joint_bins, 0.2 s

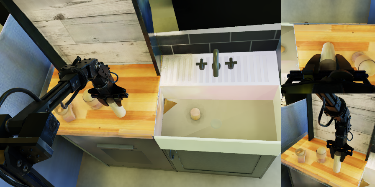R joints 5 12 25 3 53 1, 296 30 197, -1 1 -100, -5 100 1, 29. Camera 7 -250 803, 44 29 -85, 16 -96 -24

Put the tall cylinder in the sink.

126 129 127 128 129 126 0
